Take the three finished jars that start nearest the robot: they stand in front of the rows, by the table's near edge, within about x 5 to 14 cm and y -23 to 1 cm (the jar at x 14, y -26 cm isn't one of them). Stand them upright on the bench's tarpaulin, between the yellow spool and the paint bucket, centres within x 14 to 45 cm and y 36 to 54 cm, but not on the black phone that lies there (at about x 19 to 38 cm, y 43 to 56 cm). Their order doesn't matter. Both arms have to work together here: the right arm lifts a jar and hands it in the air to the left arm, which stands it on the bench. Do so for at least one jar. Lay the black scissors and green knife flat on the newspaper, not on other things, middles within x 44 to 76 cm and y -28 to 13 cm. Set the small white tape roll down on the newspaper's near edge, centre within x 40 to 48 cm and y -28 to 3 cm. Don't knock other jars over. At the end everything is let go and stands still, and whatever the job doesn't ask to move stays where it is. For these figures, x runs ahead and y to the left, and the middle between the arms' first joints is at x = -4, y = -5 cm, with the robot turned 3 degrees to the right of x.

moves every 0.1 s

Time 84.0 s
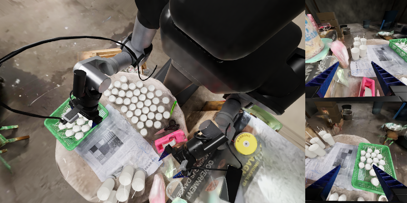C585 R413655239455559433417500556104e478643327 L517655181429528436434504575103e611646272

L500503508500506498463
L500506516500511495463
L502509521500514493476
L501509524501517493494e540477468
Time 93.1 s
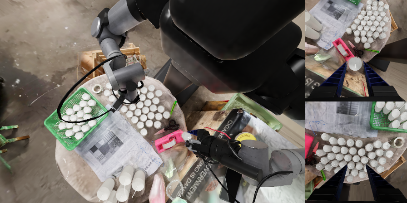C585 R468675271485596479421501561061e452626337 L545659219448585510518500598050e643590226

R529510515507502494500 L523490478500486499490
R525509513507501495500e493491491 L520491480500487499490
R525508512506504496500e495493490 L522492481500487499490
R528509512505506496500 L526491480500486499490
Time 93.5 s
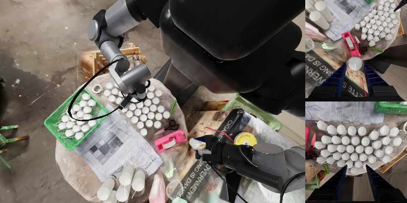C585 R480679277491599488425501566061e451624334 L555655211449586500500499600050e648591235

R526509511505505496500 L524492482500488499490
R525508510504507496500e501500491 L524491482500488499490
R526508508504509496500e501500490 L528491481501486498490
R523507506503507497500 L525492483500487498490
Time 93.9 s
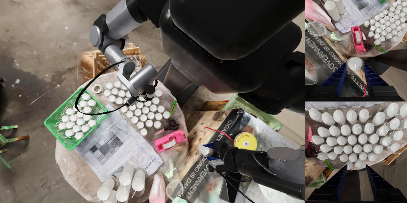C585 R490683281496600495433501574061e452625330 L565652204451587492481499598050e652593243

R521507505502508497500 L525493483500487499490
R521507506502510497500e502501492 L529493481500487499490
R521506506502509498500e498496491 L528493482500487499490
R517505503502508499500 L529497485500488499490
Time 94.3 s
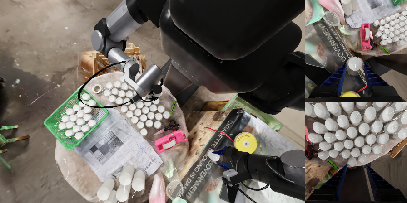C585 R499685283499600498444501583061e454626327 L576649197455588483464499593050e654594250

R518505503501508498500 L532501486500489499490
R518506504501510498500e502500493 L535502485500488499490
R512504503501506499500e495491491 L522501490500492499490
R510505502501505500500 L521508493500494499490
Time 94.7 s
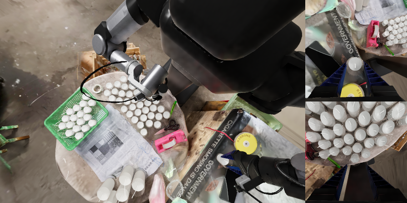C585 R505687283501600499455501589061e455626324 L587650192458588478453500588050e655595256

R515508503501509499500 L527514492500493500490
R517509504501508499500e502500492 L527515494501493500490
R514515504501506500500e500497490 L514515497500496500490
R511521502500506502500 L504518499
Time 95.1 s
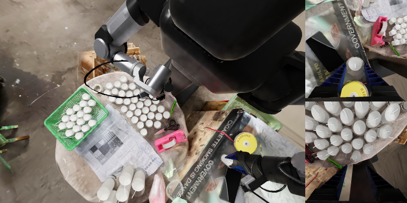C585 R511692284501600499465501594061e456626322 L594656190460588474447500585050e655598261

R507514502500504501500 L501512501501500500517
R504505503e500499497 L500504500501500500517
Re498497496 L500500500500500500514
hold
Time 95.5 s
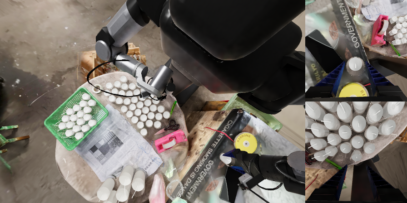C585 R513694285501600499467501594061e457627322 L594657190460588475447500585066e655598261

hold
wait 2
L501490500
L501481500
Re494490491 L500479499
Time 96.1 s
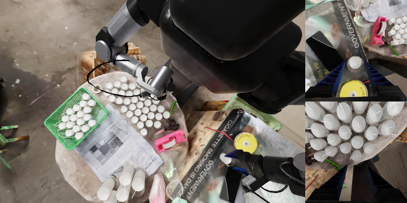C585 R513695285501600500468501595061e456627321 L594653190460588475446500584066e655597261

Re492487489 L500488499
R498500499 L500490499
L500490500
L500490499
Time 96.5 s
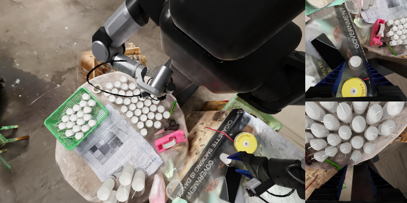C585 R512695285501600500467501594061e454623319 L594648190460588475447500585066e655595260

Re495490491 L500491500
Re494488489 L500492500
R498499499 L500493500
L500493500
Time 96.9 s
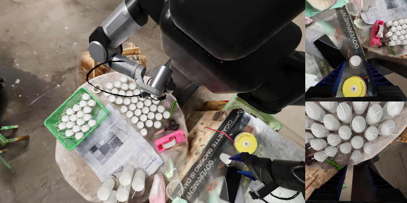C585 R512694285501600500467501594061e453620317 L594645190460588475447500585066e655594259

L500493500
L500496500
Re499496495
Re499496495
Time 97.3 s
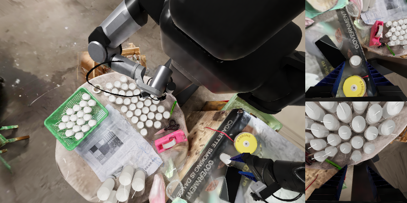C585 R512694285501600500468501595061e453620316 L594644190460588475447500585066e655594259

hold
hold
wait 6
R499511500
R499521499
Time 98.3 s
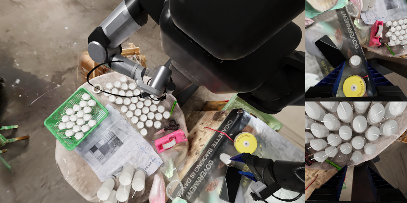C585 R512697284501600499467501594061e453620316 L594644190460588475447500585066e655594259

R498523501
R500519501
R501515501
R501512501
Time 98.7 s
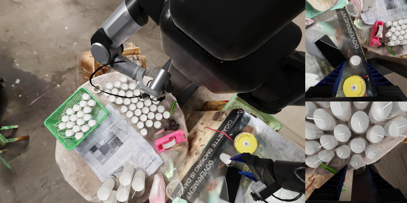C585 R512704284501600499467501594061e454622318 L594644190460588475447500585066e655594259

R501508501
R501506501
R501504500500500500460
R500502500500500500460
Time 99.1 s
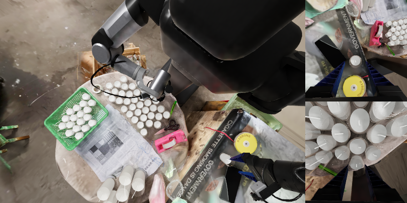C585 R512706285501600500467501595051e454623318 L594644190460588475447500585066e655594259

R501501500500500500460
R501501500500500500460
R501501500500500500460
R501490501
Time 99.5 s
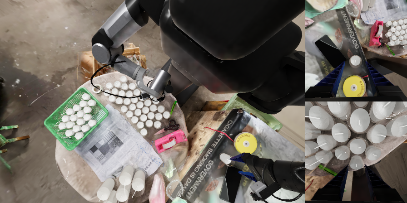C585 R512705285501600500467500595051e454623318 L594644190460588475447500585066e655594259

R502480502
R503465501501499498490
R502456501501500496490
R500457497500500495490e488484500
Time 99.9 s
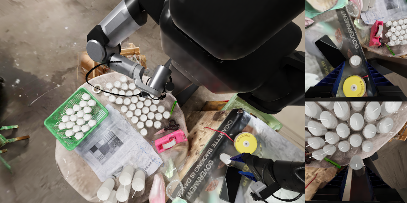C585 R513691286505600502467499595051e451618317 L594644190460588475447500585066e655594259

R500463497501500494490
R499480497500500497490
R498494497
hold
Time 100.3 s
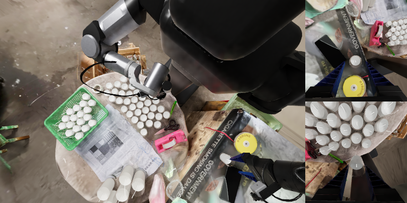C585 R513684286509600503467500594051e449615317 L594644190460588475447500585066e655594259

hold
hold
R493495489 L485502498499502503518
R487490480 L470504495498504506518
R488491480 L472504496498504505510
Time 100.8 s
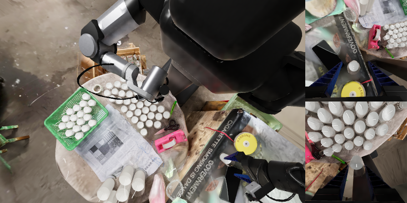C585 R510682281508600503467500594051e448613315 L588645189455586475449499586083e655595256

R488491481 L472504497498504506500
R487489478e495483491 L466505496498504507500
R484488474e495481489 L463506495498505507500
R489492483 L475504497498504505500
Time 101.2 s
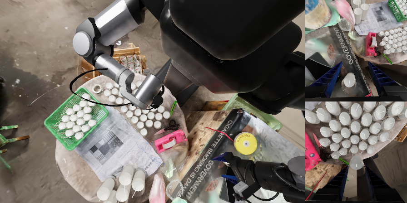C585 R505678273508600503467500594051e447607312 L575647187446580475454497589083e653599251

R489492483 L476504497498503505500
R488490479 L469504495498504506500
R484488473 L463505496498505507500
R491492483 L476503497498503505500
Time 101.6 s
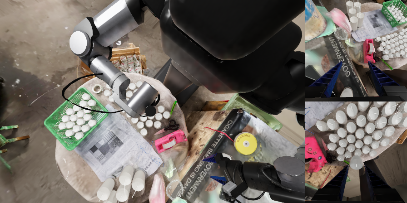C585 R500674265508600503467500594051e447603309 L563648185438575476459496591083e650602246

R491492483 L476504498498503505500
R489489479e501486489 L468505497497504507500
R485487473499499500490e501483487 L463506498498505508500
R490492483 L476504499499503505500
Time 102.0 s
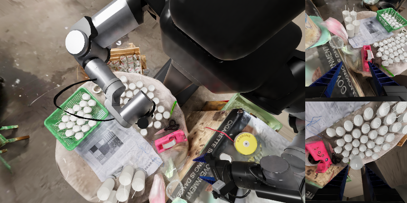C585 R495670257508600502466500594051e447599305 L551650184431568477464495593083e647607243

R494493483500498500490 L477504503498503505500
R494491477500496500490 L469505507497505508500
R490489471499496500490 L463506511497506509500
R494493482 L476504507499503506500
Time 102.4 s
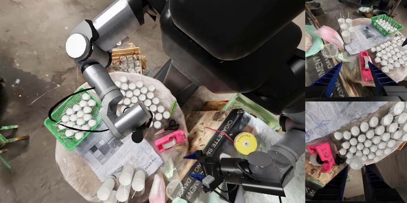C585 R492667249507600502461501592051e450596300 L540652187423561479470495595083e644613242

R497494483500497501490 L479504512499503506500
R499493480500493501490e510486482 L474506518497504508500
R498492476499492501490e512484481 L470507524497506509500
R497496484499495501490 L480504516498504506500
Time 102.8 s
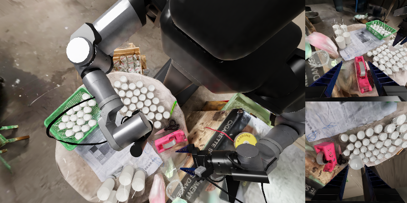C585 R490664241506600502452501588051e454592294 L531655193417552481475495597083e641619245

R502498487500494501490 L484503519499503505500
R504498485500491501490 L481504526498504507500
R505496482499491501490 L479507533498505507500
R502498489499495501490 L486505521499503505500
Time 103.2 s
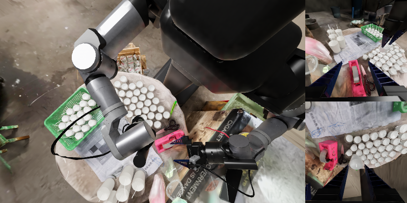C585 R492663235504600502443501582051e458590289 L524657202412544484481496598083e639624251

R503499490499494501490 L487503522499503505500
R504499488499491501490e511491489 L485504528498504506500
R505498486499490502490e514490487 L483506535498505507500
R502499490500494502490 L489504523499503505500e495509517
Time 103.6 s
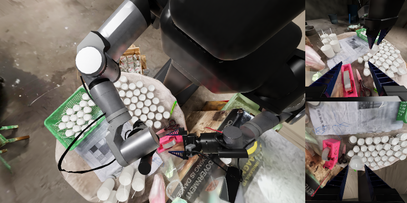C585 R493663231502600501433501574051e462588285 L518659213408537488486498599083e638628257

R503500492500495501490 L488504523500502504500e494510516
R503499490499494501490 L483504527498503506500
R504499488499493501490 L480506534498504507500
R503499492499496500490 L488505520500502504500
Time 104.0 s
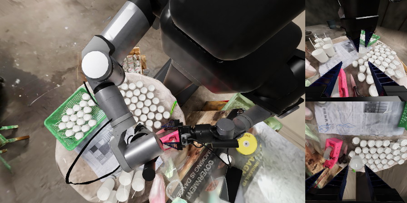C585 R495662227500600500427500568051e466587282 L512660223405529491490500600083e635632262

R501500498 L482506513501502503500
L472507511499502503500e482515494
Re501494499 L470507512499502503500e482514493
Re501493498 L474505506
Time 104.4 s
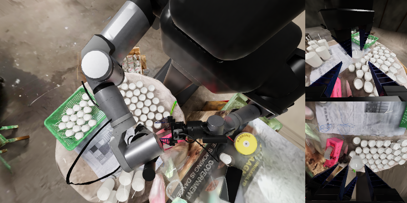C585 R495663227501600500427501568051e466586282 L503664227404526493493500600083e630636261

L477505501
L480503500
L483503500
L489501500
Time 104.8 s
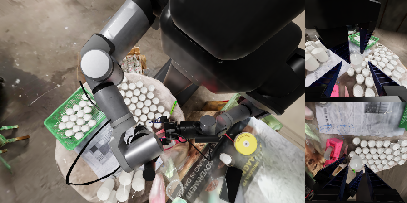C585 R495663227501600500427501568051e466585282 L496665226404526493493500600083e623641261

L491501500
L491501501
L491501501
L491501501
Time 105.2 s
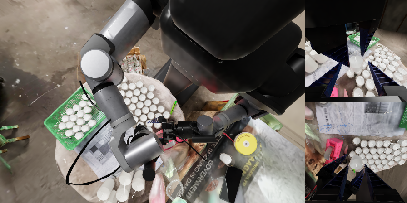C585 R495663227501600500427501568051e466585282 L493666226404526493493500600083e620642261

L491501500
L491500501
L493500501
L496499501500500501460
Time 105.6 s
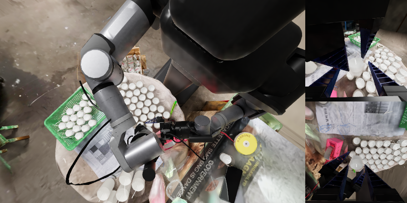C585 R495662227501600500427501568051e466585282 L491667226404526493493500600076e617644261

L498499501500500500460
L499499501500500500460
L499498500500500501460e501499497
L499497500499500501460
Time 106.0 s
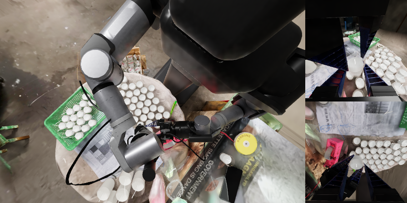C585 R495662227501600499427501568051e466585282 L491667226404526493493499600047e617644261

L498498500499500500460
L498498500499500500460
L498497500
L499497500
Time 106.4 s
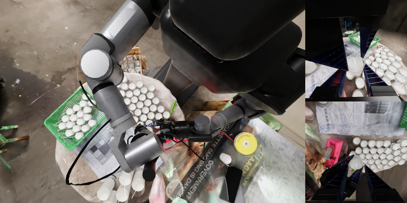C585 R495662227501600500427501568051e466585282 L491667226404527493492500600047e617644261

L499497500
L499497500
L499497500
L499497500
L499497500
L499498500
L499498500
L499498500
L499498500
L499498500
L499498500
R500500500500500501517 L499498500
R500500500500500501517 L499498500
R500501499500499500514 L499498500
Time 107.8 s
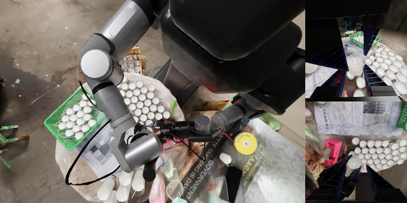C585 R494662227500600500427499568063e466585282 L491667226404527492492501600046e617644261

R503501498 L498498502
R503500497 L498498502
R503500497 L498498502
R503500497 L498498502
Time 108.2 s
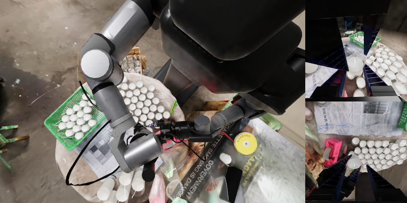C585 R494662227500600501427499568064e466585282 L491667226404527492492501600046e617644261

R503491497 L498498503
R503482497 L498498503
R503473498 L499500503
R501470500 L501505502
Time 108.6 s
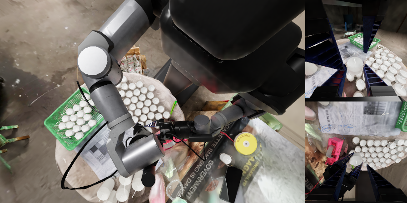C585 R494655227500600501427500568066e465582282 L490665226403525493492501600046e618643260

R494481506 L512504489
R490492511 L523503478501499499490
R491498512 L522504476
R494499511 L520504477500495498490
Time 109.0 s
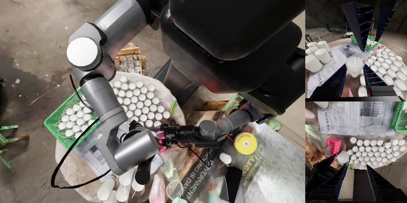C585 R490652231500600500427500568066e461579286 L496665220403525491491500600046e623640255

R494499512e489492510 L521501471500492499490
R493500513e488492511 L523498468500490499490
R494499508 L517500479500493499490
R496501511 L514499479500492499490e503499508
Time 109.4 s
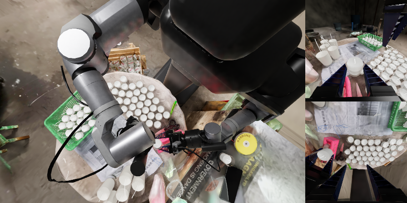C585 R487652236500600500427500568066e456578290 L503663209405525480480500598046e626638258

R494504517 L516497471500488499490e499503514
R493505520 L518495468500487499490
R496506519 L518495469501487499490
R498507519 L519495467500486499490
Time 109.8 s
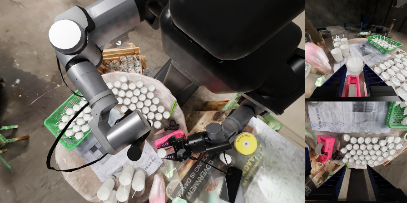C585 R485654243500600500427500568066e451578295 L509660197410525463462500593046e623641264

R499508518 L518495469500487500490
R501510518 L519496469501487500490
R503511519 L521496468501486499490
R504511518 L519495470500487499490
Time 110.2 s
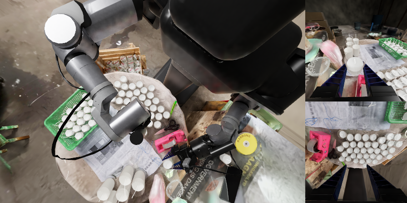C585 R485658251500600500427500568066e447580300 L517657184419525447445500584046e617644270

R504512518500500500500 L519495471500486499490
R505513519 L522496470500485499490e490504504
R505511517 L520497475500487500490e497501498
R505512517 L520498476500488499490
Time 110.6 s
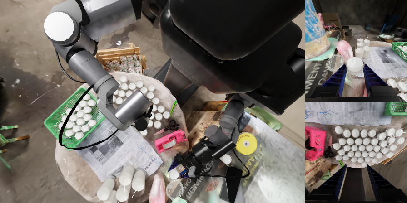C585 R487663258500600500427500568066e445582304 L525655173431525432430500571046e612646272

R505513519 L523498474501486500490
R505512518 L521498477500487500490
R505512517 L523500478500487500490e493502499
R505513519500501500500 L527501476501485500490e494502496
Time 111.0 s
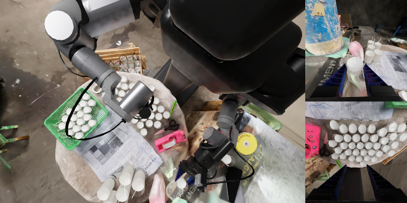C585 R488669265500600500427500569066e443585308 L534653163446525420417499556046e605648274

R505511517 L521502481501489498490
R506511517 L522502481501488499490
R506513519 L529502477500485500490
R506512518 L525504482501487500490e493502496
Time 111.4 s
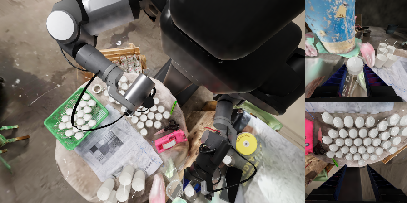C585 R490674272500600500428500569066e441587311 L544652155462525411408499540046e598650274

R506511517e498512509 L525504483501487499490e497501492
R507513519e498514510 L527504481501486499490
R507511517 L523504484501488500490
R507511517 L525504483501487499490
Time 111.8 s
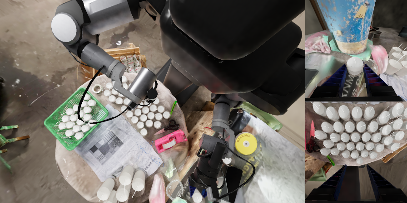C585 R492679279500600500428500569066e441592314 L553652147479525405402499522046e595650271

R508513518 L529505480501485499490e494501485
R508511518 L524504484501488500490e498500486
R509510517501500499500 L525504483501488499490
R509512517 L530504480501486499490
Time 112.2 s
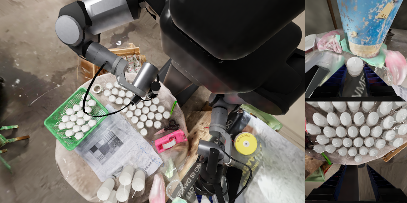C585 R495684286500600500428500570066e441595317 L564652140497525403400499503046e592650265

R509511516 L526505483501487500490e497499482
R508511513 L525512484501491499490e512498482
R507512509 L525517482501495498490
R507513509 L528520481501495499490
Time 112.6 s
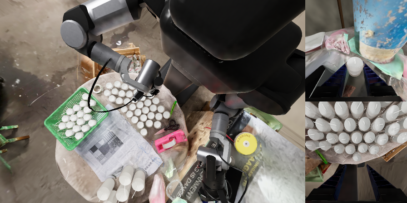C585 R497689291500600500428500570066e441600318 L573656133508525404400499492046e594650259

R507516509e503517507 L520520487501496499490
R506519510e504519508 L511521495e518497492
R504511507 L505515499501499499530e518497494
R502503502 L505508501501500497530
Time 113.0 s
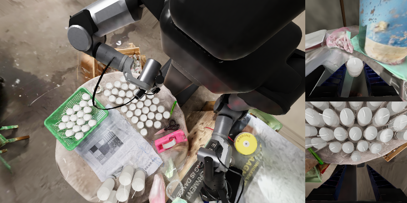C585 R499694294500600501428500569066e442605320 L577661130510525404401499489059e598649256

L503504501501500499525
L504504500501500499506
L503504500
L503504501
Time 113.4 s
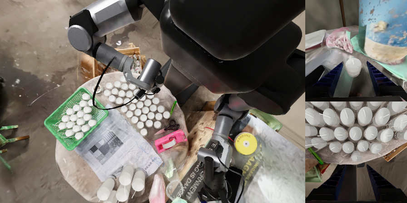C585 R499694294500600501428500569066e442605320 L577661130510525404401499490074e598649257

L504504501
L503500511
L501496522
L500492525
L501490521e520497505
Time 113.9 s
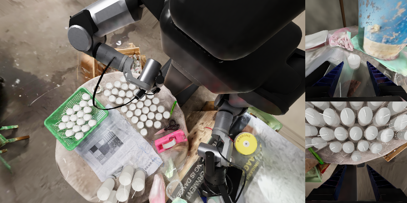C585 R499694294501600501428500569066e442605320 L576658138510525404401499490074e600649262

L501491517e525495499
L501493513
L502497508
L503497505e515495493
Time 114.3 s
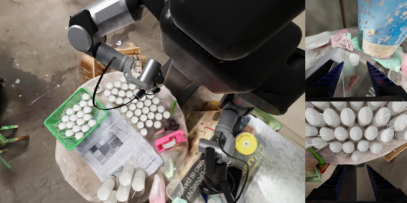C585 R499694294501600501428500569066e442605320 L575654142510525404401499490074e605648261

L503497505e518494490
L502495504
L502497504
L503497504
